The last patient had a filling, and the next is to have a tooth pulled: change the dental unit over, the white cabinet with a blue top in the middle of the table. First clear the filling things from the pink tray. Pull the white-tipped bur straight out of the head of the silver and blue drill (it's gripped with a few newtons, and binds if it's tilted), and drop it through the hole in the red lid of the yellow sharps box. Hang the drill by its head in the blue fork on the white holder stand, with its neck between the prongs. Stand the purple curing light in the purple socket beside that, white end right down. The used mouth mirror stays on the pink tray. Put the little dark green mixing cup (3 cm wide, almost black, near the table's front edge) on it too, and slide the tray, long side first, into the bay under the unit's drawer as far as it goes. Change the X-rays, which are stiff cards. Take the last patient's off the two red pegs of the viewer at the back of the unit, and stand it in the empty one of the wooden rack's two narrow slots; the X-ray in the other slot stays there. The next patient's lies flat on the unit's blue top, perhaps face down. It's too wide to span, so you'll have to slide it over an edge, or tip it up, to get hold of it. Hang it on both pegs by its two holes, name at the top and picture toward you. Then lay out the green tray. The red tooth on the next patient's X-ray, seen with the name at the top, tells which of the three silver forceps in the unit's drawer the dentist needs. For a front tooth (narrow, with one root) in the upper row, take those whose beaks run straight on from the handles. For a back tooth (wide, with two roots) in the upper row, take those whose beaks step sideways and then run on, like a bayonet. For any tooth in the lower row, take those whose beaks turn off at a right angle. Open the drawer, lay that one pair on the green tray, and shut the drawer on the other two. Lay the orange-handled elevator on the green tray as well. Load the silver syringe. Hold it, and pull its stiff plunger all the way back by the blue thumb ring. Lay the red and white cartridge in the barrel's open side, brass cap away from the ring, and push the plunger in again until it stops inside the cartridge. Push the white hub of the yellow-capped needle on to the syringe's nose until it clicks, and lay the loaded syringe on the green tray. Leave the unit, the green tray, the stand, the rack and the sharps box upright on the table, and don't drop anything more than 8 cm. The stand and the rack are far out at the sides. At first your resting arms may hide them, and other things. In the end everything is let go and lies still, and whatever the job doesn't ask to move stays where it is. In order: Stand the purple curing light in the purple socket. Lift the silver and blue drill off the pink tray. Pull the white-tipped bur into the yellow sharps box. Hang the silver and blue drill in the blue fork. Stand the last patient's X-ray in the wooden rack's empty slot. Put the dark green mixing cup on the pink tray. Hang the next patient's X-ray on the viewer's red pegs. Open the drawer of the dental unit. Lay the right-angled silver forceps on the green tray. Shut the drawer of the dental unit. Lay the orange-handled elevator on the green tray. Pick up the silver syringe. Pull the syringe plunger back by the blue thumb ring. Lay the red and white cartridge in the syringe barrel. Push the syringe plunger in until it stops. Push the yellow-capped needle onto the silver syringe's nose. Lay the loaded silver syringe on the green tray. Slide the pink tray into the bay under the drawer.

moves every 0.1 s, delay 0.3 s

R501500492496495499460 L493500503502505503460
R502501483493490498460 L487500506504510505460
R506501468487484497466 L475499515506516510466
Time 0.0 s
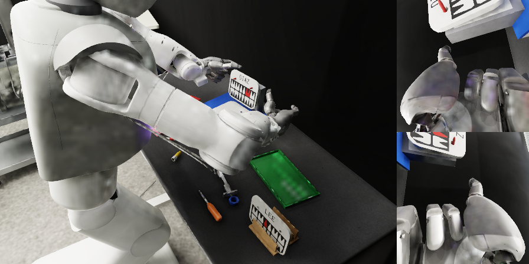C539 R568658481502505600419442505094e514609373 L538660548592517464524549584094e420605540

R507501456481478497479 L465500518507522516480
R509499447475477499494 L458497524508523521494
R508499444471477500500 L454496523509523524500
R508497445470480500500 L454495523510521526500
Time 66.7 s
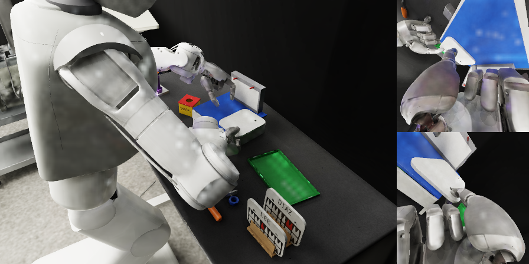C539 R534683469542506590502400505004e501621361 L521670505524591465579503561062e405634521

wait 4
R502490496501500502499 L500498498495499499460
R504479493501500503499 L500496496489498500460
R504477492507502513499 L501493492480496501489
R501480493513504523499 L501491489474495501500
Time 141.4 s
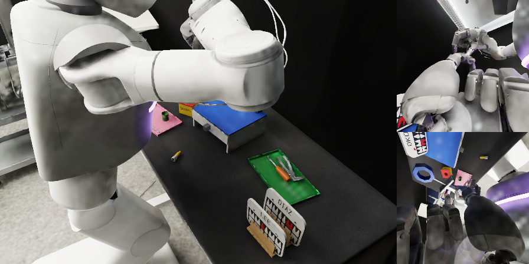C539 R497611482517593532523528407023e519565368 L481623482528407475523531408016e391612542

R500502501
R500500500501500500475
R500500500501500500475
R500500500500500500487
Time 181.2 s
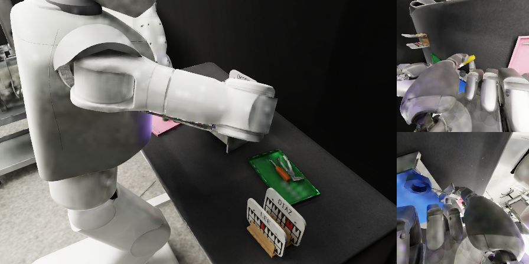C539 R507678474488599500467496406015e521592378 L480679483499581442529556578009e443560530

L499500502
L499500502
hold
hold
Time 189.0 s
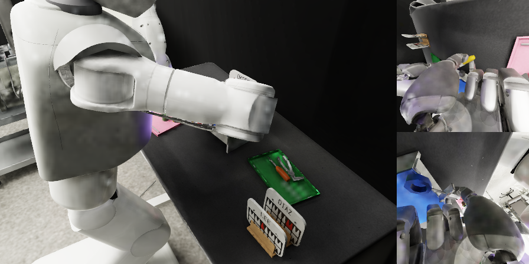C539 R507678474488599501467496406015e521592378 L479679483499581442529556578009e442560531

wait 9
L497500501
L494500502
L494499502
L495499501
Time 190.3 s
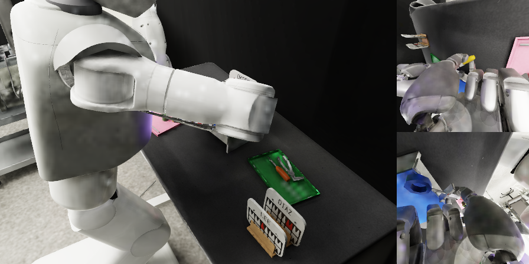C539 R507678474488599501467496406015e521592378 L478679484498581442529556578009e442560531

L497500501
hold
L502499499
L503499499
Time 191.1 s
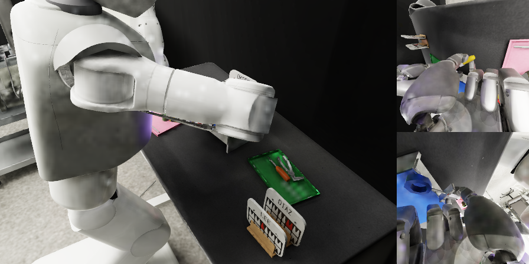C539 R507678474488599500467496406015e521592378 L476679484498581442529556578009e441560532

L502500499
hold
hold
hold
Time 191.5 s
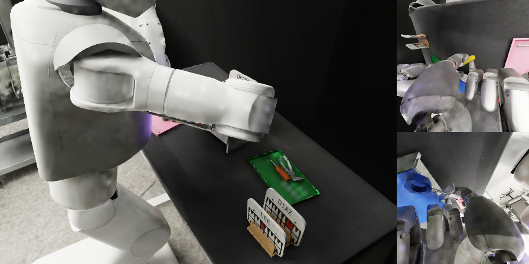C539 R507678474488599500467496406015e521592378 L478679484498581442529556578009e442560531

L501499499
L501499499
L501499499
L500500500
hold
hold
hold
L501500499
L502500499
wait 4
L501500499
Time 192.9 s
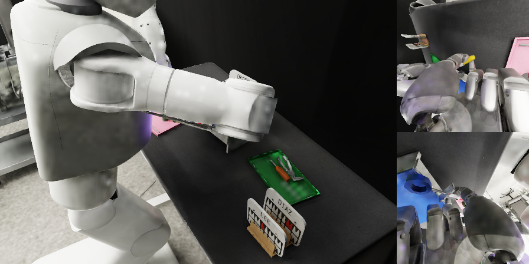C539 R507678474488599501467496406015e521592378 L478679484498581442529556578009e442560531

hold
hold
hold
hold
hold
L501500499
hold
hold
hold
hold
hold
L501500500
L501500500
L501500500
hold
hold
hold
L501499500
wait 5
L501500499
hold
hold
hold
hold
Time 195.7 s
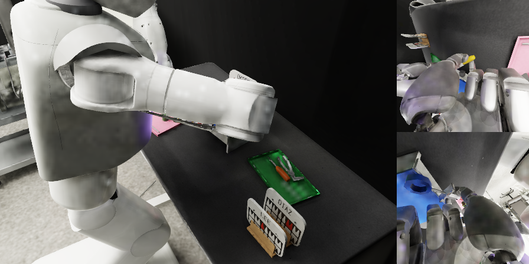C539 R507678474488599501467496406015e521592378 L480679483498581442529556578009e443560530

hold
L501500500
L501501500
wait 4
L501500500500500501495
L502500500
hold
hold
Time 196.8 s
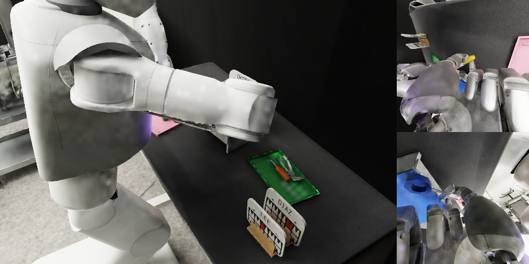C539 R507678474488599500467496406015e521592378 L480679483498581442529556578009e443560530

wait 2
L502499500
L504499500
L505499499
L505499499
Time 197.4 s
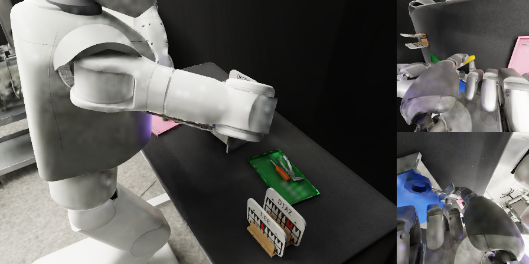C539 R507678474488599500467496406015e521592378 L480679483498581442528556578009e443560530

L506499499
R498500500 L506499499
R497499500 L505499500
R496499500 L505498500
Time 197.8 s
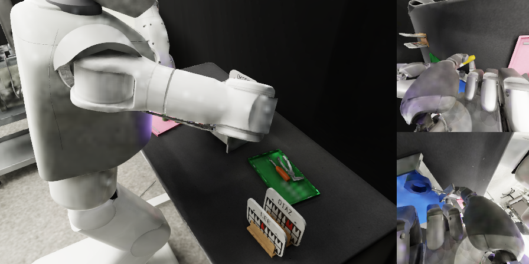C539 R508678474488599500466497406015e521592378 L481679483497581442527556578009e443560530

R496500500 L505498499e504497495
R496500501 L505498499e504497495
R496500501 L504498499
R496500500 L504498500
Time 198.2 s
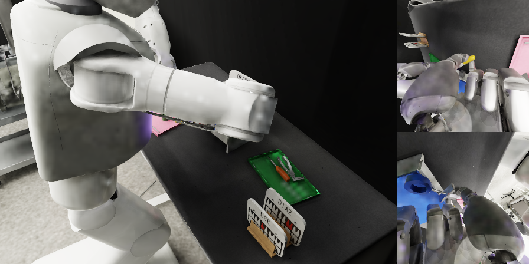C539 R508678474489599500466497406015e521592378 L481679483496581442527557578009e444560529

R496500500 L504498499
R496500500 L504498499
R496500500 L504498499
R496500500 L504498499
R495500500 L506498499
R495500500 L507498499
R496500500 L507498500
R495500501 L508498499
R495500501 L508498499
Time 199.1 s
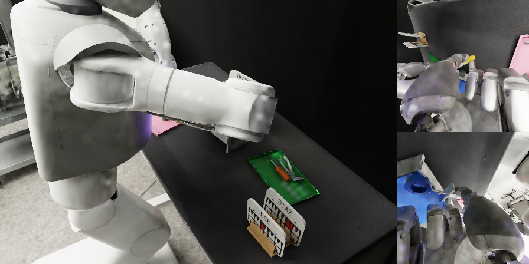C539 R508678474489599500466497406015e521592378 L482679483496582442527557578009e445560528

R494500500 L508498499
R493500500 L507498499
R493499501 L507497499
R493499501 L507497500
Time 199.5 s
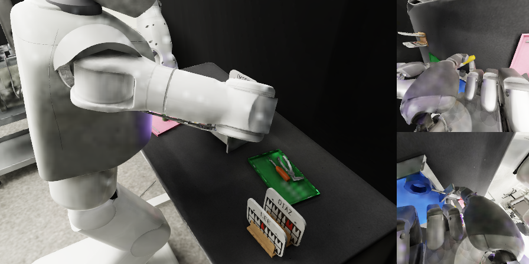C539 R509678474490599500465497406015e521592378 L483679483496581442527557578009e445560528

R493500501 L507497500
R493500501 L506497499
R492499501 L506497499
R492499501 L507497500
R493500501 L507497500
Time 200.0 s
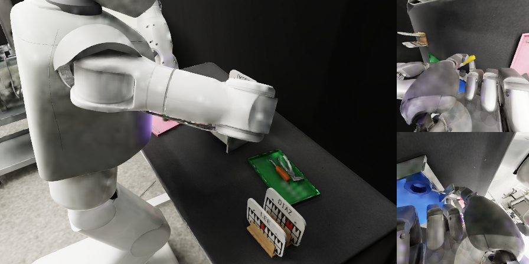C539 R509678474490599500465497406015e521592378 L483679483496581442526557578008e445560528

R493500501 L506497499
R492500501 L506498499
R492500501 L506498499
R493499501 L506497499
R493499501 L507497500
R492500501 L507497500
R492500501 L504498499
R493499501 L502498500
R493499500 L502498500
R493500500 L501498500
R494500501 L501498500
R495500501 L501499501
R495500500 L502499500
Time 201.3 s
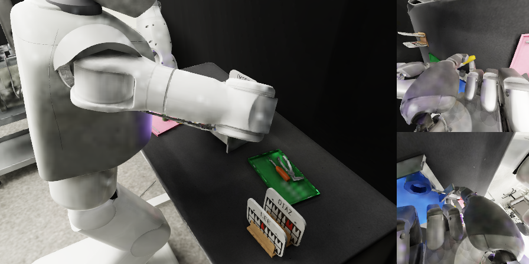C539 R509678474490599500466497406015e521592378 L482679483496581442527557578008e445560528

R496500500 L503498500
R496500500 L503499500
R496500500 L503499500
R496500500 L503499500
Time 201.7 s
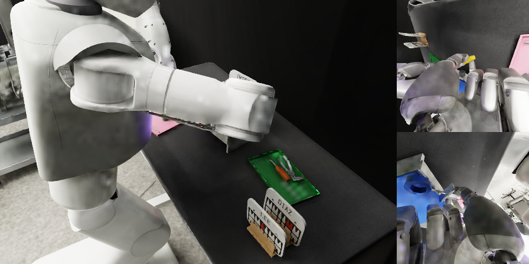C539 R508678474489599501466497406015e521592378 L481679483497581442527557578008e444560528

R496500500 L503499500
R496500500 L503498500
R496500500 L503498500
R496500500 L501499500
R496500500 L499500500
R497500500 L499500500
R497500500 L498500501
R497500500 L498500501
L498500501
hold
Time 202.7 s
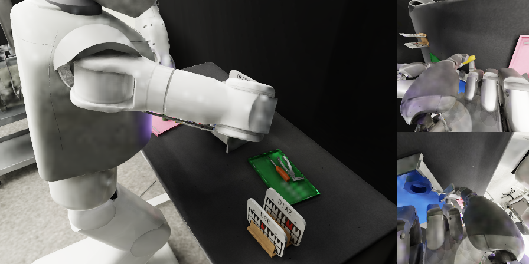C539 R508678474488599500467497406015e521592378 L481679483497581442528556578008e444560529

hold
hold
hold
L500500500500499500514
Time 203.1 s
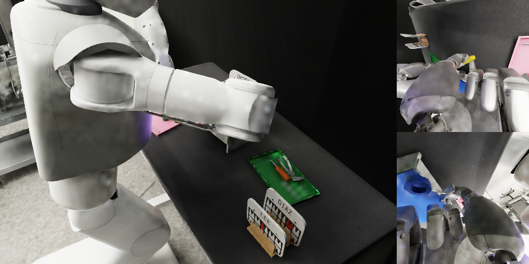C539 R507678474488599501467496406015e521592378 L480679483498581442528556578008e444560529

hold
L500500500500500500496
L500500500500500500491
hold
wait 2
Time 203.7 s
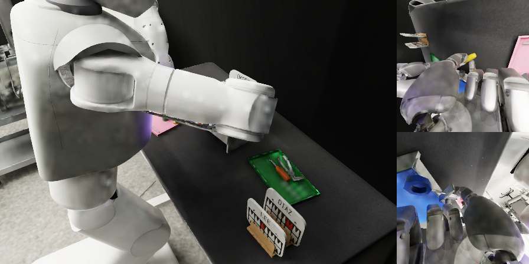C539 R506678474487599501467496406015e521592378 L480679483498581442528556578010e444560529

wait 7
L500500500500500500514
L500500500500500500514
L500500500500500500506
hold
hold
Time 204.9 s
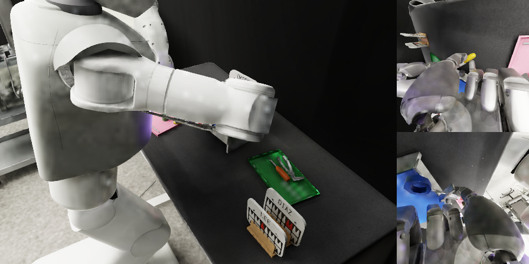C539 R507678474488599501467496406015e521592378 L480679483498581442528556578013e444560529

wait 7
L499499499
L499499498
L493500502
L485501505
L484501505
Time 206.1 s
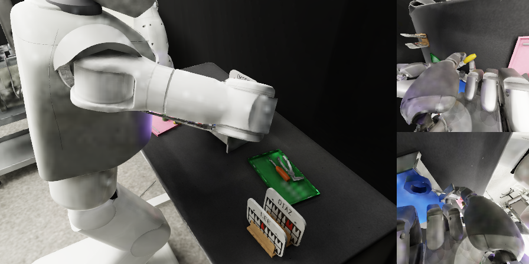C539 R507678474488599500467496406015e521592378 L480679483498581442528556578018e444560529

L485502505
L489503503
L494503500
L497502500500500500481
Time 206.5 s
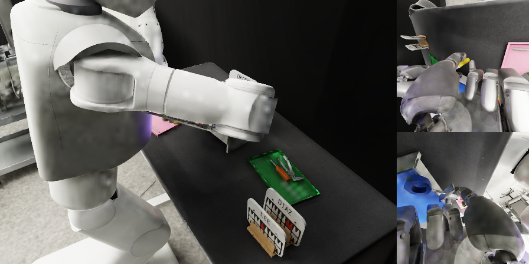C539 R507678474488599500467496406015e521592378 L474679484498581442528556578018e442560531

L499501500500500500481
hold
hold
hold
